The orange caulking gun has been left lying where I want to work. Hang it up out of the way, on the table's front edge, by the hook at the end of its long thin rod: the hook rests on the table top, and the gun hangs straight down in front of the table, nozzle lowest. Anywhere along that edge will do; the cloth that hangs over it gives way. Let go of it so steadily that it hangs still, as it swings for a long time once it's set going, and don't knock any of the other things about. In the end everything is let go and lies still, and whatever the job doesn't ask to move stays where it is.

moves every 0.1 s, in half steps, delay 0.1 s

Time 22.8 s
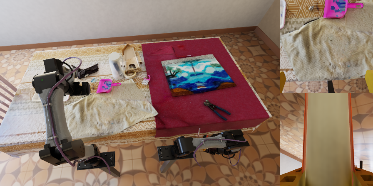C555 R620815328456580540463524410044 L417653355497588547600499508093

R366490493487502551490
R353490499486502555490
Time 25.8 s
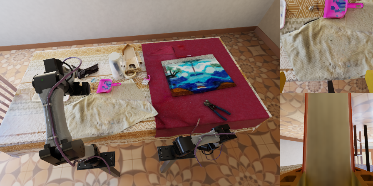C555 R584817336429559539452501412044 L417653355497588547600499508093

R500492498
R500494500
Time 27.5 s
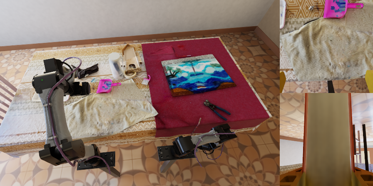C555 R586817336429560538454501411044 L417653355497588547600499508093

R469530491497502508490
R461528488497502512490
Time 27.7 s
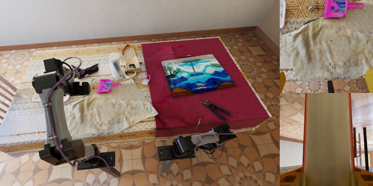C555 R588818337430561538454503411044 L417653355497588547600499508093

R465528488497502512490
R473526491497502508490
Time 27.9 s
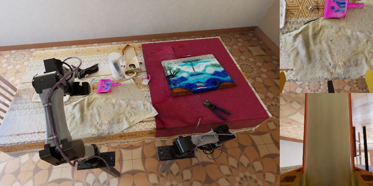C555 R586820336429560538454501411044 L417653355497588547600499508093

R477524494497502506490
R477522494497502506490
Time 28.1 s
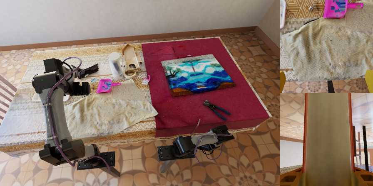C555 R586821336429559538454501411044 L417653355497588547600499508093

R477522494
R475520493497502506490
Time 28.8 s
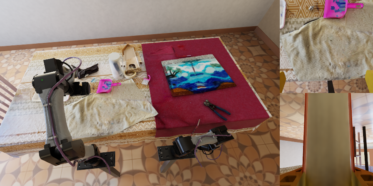C555 R586822336429559538454501411044 L417653355497588547600499508093

R486510497
R500506500
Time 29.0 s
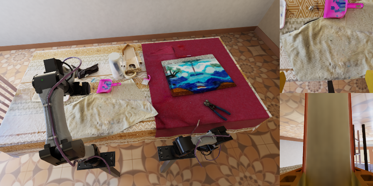C555 R583823335427557537454499411044 L417653355497588547600499508093

R510506503
R512506503
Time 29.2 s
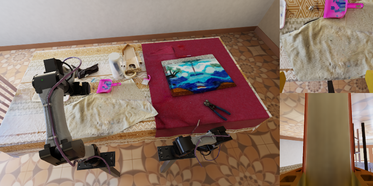C555 R582823335427557537454499411044 L417653355497588547600499508093

R508506501
R506506501
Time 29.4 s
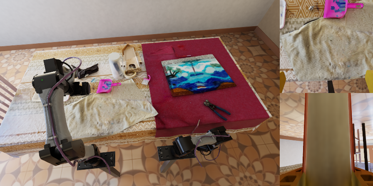C555 R582823336427557538454499411044 L417653355497588547600499508093

R504506500
R504506500
R504506500
R504506500
R504506500
R508504497
R513502493
R513502495498500498514
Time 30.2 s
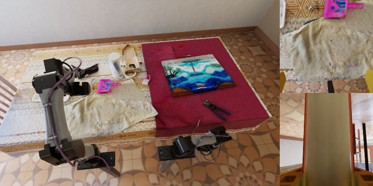C555 R583823336427557538453499412044 L417653355497588547600499508093

R511502495498500498507
R505502492498498500510
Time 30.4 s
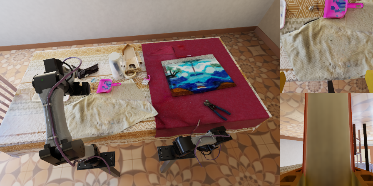C555 R584823336428557539453499412048 L417653355497588547600499508093

R501502490
R501500490502496498507
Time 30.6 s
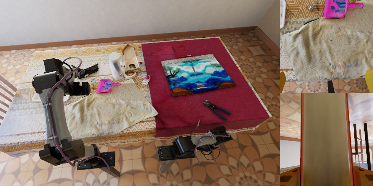C555 R584823337428558539452498412053 L417653355497588547600499508093

R497502488502496498505
R493502487502494500509
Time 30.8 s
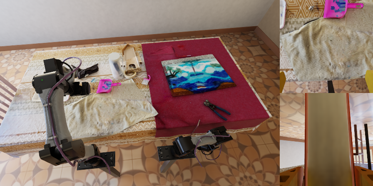C555 R586823337429558539451499413057 L417653355497588547600499508093

R491500489500494500507
R493500489500492500510
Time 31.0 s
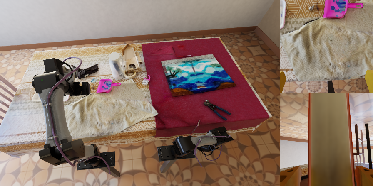C555 R586823336429558540450498413063 L417653355497588547600499508093

R495502489502492498506
R499502488502494498509
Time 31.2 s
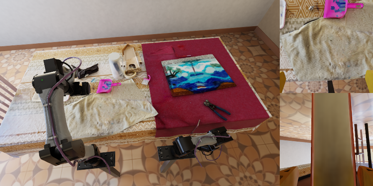C555 R585823336428558539451498413069 L417653355497588547600499508093

R503502488502494498506
R509502487500494498512
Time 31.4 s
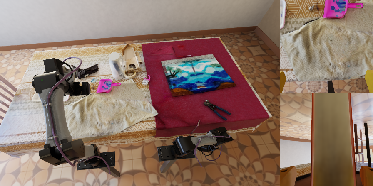C555 R585822336428557539451498413075 L417653355497588547600499508093

R514500485500494498509
R522494480500494498505
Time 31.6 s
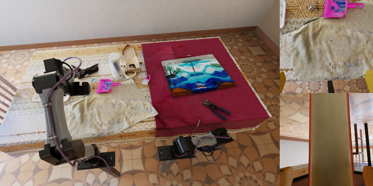C555 R586823335428558539451498413082 L417653355497588547600499508093

R529490475500494498500
R544476464500494500500
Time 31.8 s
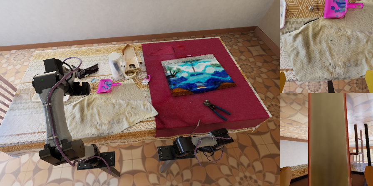C555 R589822334429558540450499413085 L417653355497588547600499508093

R552464459502492500500
R538468464502492502500
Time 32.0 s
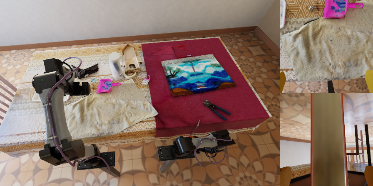C555 R593821332430559540450499414085 L417653355497588547600499508093

R534450463500490502500
R534432461500490504500
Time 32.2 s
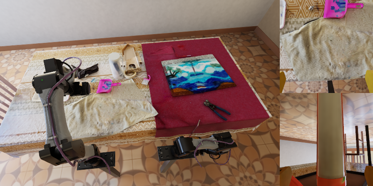C555 R598819330430559541449500414085 L417653355497588547600499508093

R544410462500490504500
R570388467502490496500
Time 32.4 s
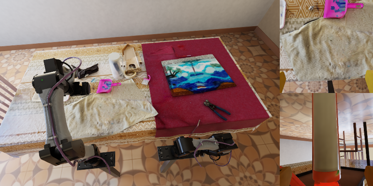C555 R596816327427556540450497414085 L417653355497588547600499508093

R575386477503490490500
R564394486503490490500
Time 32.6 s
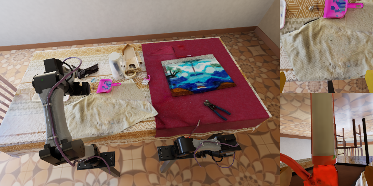C555 R600809324427555540450496414085 L417653355497588547600499508093

R541428492503490492500
R521458492501492494500
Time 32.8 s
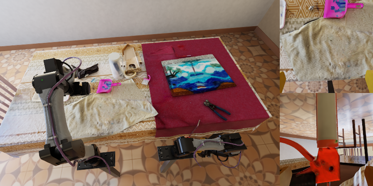C555 R605802324428556540450498413085 L417653355497588547600499508093

R511476493500492496500
R513480493500494496500
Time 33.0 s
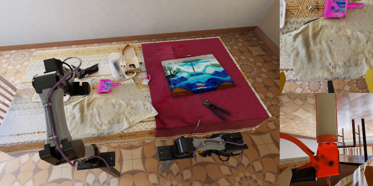C555 R604801324427556540451497413085 L417653355497588547600499508093

R525480494501494492500
R525480494501494492500
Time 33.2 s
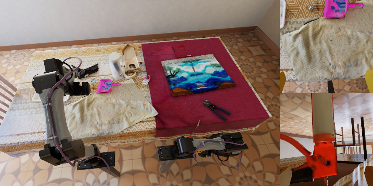C555 R603800324426555539451496413085 L417653355497588547600499508093

R524482496501494492500
R522484498503496492500
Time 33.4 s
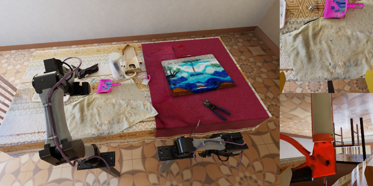C555 R604800323426556538452497412085 L417653355497588547600499508093

R514490499
R504498500
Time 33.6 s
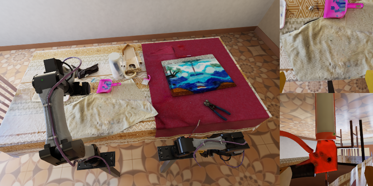C555 R607798323427558538453499412085 L417653355497588547600499508093

R496502500
R494502499
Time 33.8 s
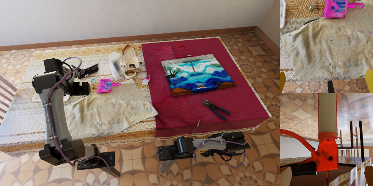C555 R607798323428558538453500412085 L417653355497588547600499508093

R494504499
R494504499
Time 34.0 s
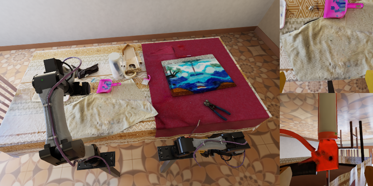C555 R607798323428558538453500411085 L417653355497588547600499508093

R496504500
R496502500
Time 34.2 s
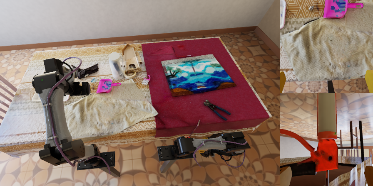C555 R607798323428558538453500411085 L417653355497588547600499508093

R496502500
R496504500
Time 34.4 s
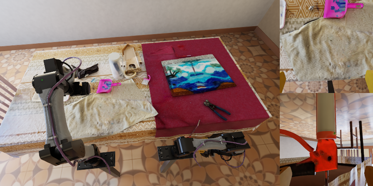C555 R607798323428558538453500411085 L417653355497588547600499508093

R496504500
R496502500
R496502500
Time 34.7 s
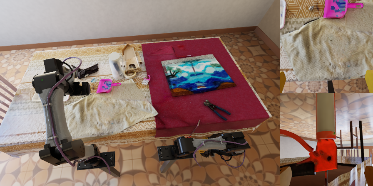C555 R607798323428558538453500412085 L417653355497588547600499508093

R496502502
R496502502
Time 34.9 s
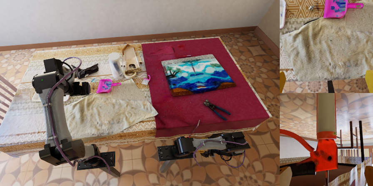C555 R607798323428558538453500412085 L417653355497588547600499508093

R496502500
hold
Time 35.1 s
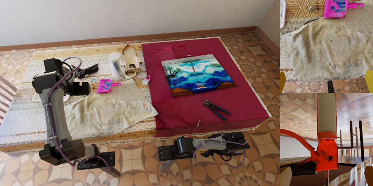C555 R607798323428558538453499412085 L417653355497588547600499508093

hold
hold
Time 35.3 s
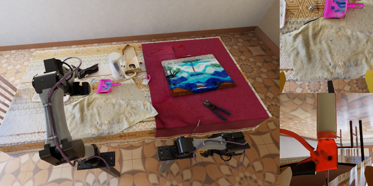C555 R607798323427557538453499412085 L417653355497588547600499508093

hold
hold
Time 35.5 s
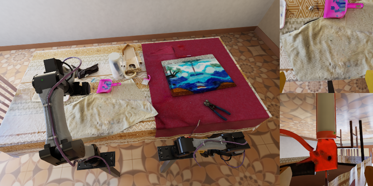C555 R607798323427557538453499412085 L417653355497588547600499508093

hold
hold
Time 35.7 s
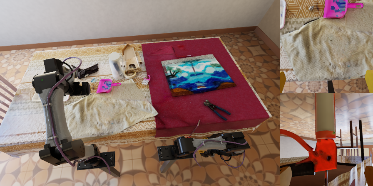C555 R607798323427557538453499412085 L417653355497588547600499508093

hold
hold
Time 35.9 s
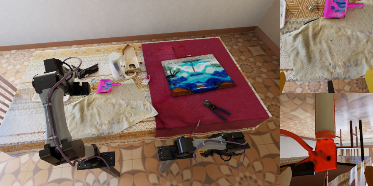C555 R607798323427557538453499412085 L417653355497588547600499508093

hold
hold
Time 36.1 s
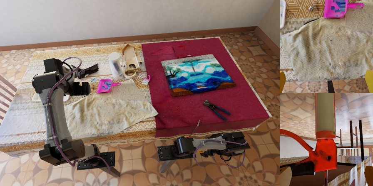C555 R607798323427557538453499412085 L417653355497588547600499508093

hold
hold
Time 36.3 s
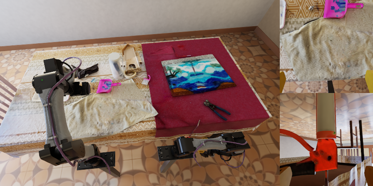C555 R607798323427557538453499412085 L417653355497588547600499508093

hold
hold
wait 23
done
